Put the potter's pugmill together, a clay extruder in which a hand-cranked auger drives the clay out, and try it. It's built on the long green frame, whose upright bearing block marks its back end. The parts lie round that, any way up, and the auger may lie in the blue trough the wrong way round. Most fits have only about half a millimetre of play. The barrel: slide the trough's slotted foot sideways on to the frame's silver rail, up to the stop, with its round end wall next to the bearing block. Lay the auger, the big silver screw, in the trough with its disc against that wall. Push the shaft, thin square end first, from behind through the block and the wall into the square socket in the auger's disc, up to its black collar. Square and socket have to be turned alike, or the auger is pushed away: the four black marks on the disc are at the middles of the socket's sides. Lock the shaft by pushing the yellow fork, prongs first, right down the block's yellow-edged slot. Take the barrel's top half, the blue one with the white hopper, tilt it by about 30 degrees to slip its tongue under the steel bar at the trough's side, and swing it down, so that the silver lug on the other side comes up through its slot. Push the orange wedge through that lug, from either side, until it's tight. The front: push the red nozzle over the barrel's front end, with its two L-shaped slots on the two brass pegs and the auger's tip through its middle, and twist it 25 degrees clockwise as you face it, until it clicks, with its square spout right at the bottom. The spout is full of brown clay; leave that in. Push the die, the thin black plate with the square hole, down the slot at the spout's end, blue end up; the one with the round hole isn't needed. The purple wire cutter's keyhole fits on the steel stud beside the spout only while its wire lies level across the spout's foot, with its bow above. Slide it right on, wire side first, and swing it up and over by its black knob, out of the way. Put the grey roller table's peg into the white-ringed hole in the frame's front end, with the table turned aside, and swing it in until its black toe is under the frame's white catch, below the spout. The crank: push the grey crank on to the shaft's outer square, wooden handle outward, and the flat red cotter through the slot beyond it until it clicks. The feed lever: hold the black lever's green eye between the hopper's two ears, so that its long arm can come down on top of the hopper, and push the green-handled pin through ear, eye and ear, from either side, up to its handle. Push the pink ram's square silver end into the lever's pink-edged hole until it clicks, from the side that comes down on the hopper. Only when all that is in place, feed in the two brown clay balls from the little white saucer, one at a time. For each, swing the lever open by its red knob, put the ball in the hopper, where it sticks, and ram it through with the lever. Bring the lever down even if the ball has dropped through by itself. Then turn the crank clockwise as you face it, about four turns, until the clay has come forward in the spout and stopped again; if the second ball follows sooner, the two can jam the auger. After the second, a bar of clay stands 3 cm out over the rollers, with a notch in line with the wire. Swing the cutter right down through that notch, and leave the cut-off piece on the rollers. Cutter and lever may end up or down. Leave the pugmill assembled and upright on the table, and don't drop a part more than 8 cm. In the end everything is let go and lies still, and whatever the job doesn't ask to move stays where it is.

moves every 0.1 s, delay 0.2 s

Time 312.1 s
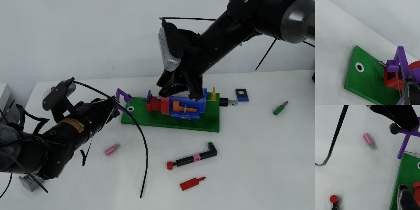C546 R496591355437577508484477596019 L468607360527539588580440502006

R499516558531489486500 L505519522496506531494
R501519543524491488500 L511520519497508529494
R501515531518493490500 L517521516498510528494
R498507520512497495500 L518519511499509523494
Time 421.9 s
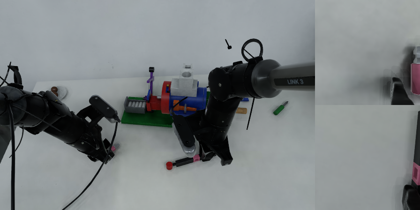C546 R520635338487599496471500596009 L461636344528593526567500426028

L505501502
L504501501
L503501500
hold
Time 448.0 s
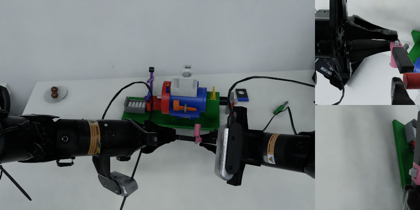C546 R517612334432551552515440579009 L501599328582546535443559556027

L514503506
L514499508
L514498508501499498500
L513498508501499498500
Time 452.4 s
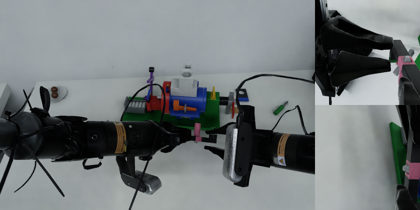C546 R519609332431550552515439578023 L509604332582546535442559556014

R510500494
R509500494
R506501496
R505503498
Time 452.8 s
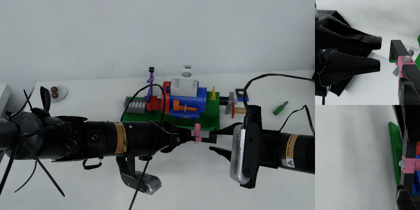C546 R521607330431549552515439578023 L509604332582546535442560556014

R504504499498501498500
R505505499498501498500
R505505499498502498500
R504505500498502499500
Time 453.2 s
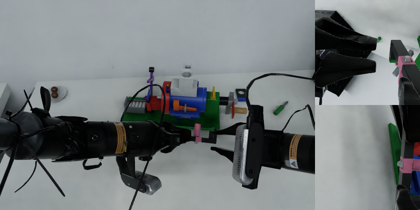C546 R521606329430549552515439578023 L509604332582546535442560556014

R504504500
R503503500
R502503500
R501502499
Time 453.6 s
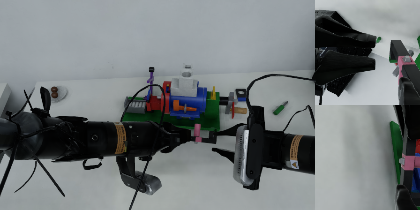C546 R522607329431550552515439578023 L509604332582546535442560556014

hold
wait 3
R506491504503503498500 L500496506492493494490
R512482506505505497500 L500493512484486488490
R527471518508515497500 L500485515477479480490
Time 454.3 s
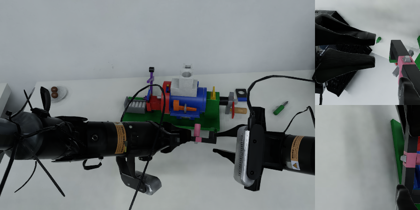C546 R523607329432551552515440578023 L509604332582546535442560555014

R539464529509524498500 L500478516475476475490
R549466533503533501500 L498472514476474471490
R553471532497538504500 L496469512478472470490
R544477527487537511500 L493468511480472469490
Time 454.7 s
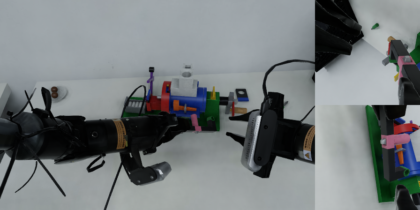C546 R531599335444549567526434570023 L509601337581539544447581526014

R533482521482535517500 L490467512481471468490
R523483520479533521500 L486469515482471468490
R520483521479534523500 L484471516482471467490
R514484526479533523500 L484474518483472466490
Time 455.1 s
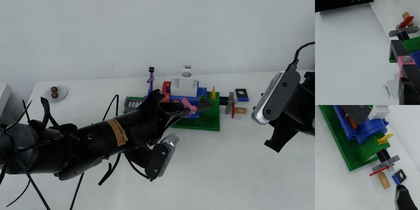C546 R546593343469555577559447561023 L506594341573527563472596491014

R510488530478533522500 L484475518484473465490
R495494529476524521500 L487476519485474464490
R480499526476515522500 L490477519485475463490
R465503525476505525500 L496477521487476461490
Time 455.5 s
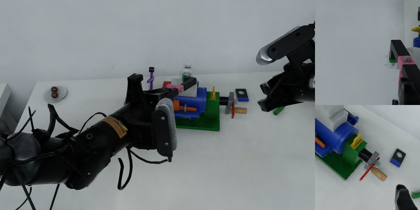C546 R550589352482568571588479542023 L500588347556518580512594470014

R456505526477499527500 L501479522488477460490
R458512529476499529500 L507482521488479459490
R463519532473501531500 L511485520489480458490
R471521528473504533500 L517488519490482457490
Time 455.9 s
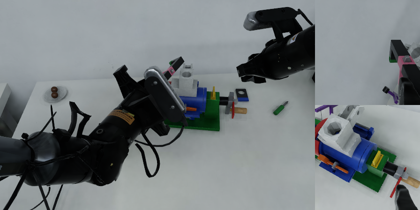C546 R540590361468579553593515533023 L497584353538513592556575466014

R476519523473507535500 L521491519490483457490
R480510517478508532500 L525496520491485458490
R482501514481508530500 L528500521492486459490
R487495510487506522500 L525503519494490468490
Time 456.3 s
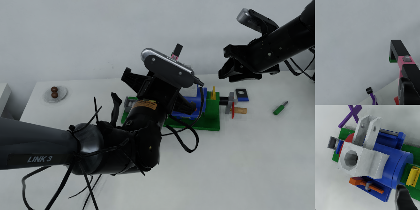C546 R532599369443576532582556514023 L502584360521512597589538476014

R490493507491504517500 L521504516496493475490
R494493504496502509500 L513504509499497485490
R496494503499500505500 L509504504501499492490
R497495502 L507503501502501496490
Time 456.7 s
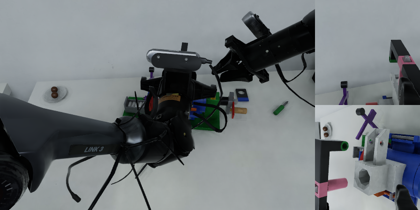C546 R528599372429565527567574497023 L508588366512515598599506487014

R498496502 L507500500503501497490
R498497502 L508496500503502498490
R498497502 L508493499503502499490
R498497501 L508492499503503499490
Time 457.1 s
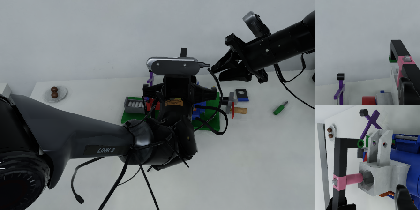C546 R528599373428564526565576496023 L508592367511515598599501489014

R499498501 L508492499503503499490
L507492499502502499490
L507492499502502499490
L506493499
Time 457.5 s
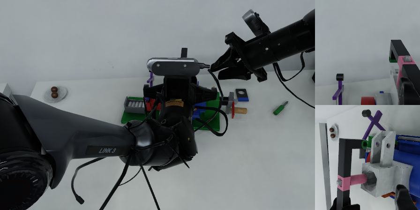C546 R527598373427563526565576497023 L508592367511515598599501488014

L505493499
L503494500
L501495500
L500497500
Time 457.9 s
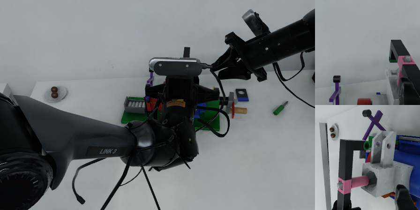C546 R527598373427563526565576497023 L510591367513514598599501487014

L500498500
L500498500
hold
hold
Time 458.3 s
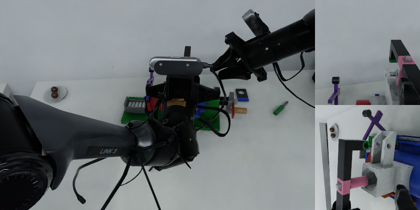C546 R527598373427563526565576498023 L510591367513513598599501487014

hold
L500503500
L500507501
L501507500
L501510500
L501514500
L501515500
L500515500
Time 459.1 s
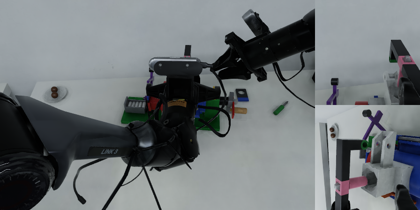C546 R527598373427563526565576497023 L510591367513512598599499487014

L500513500
L499512500
L499513500
L499512500
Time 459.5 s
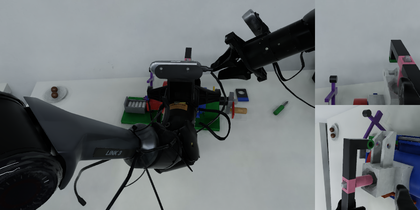C546 R527598373427563526565576497023 L511592367513512598599499487014

L499511500
L499510500
L498509500
L498509500
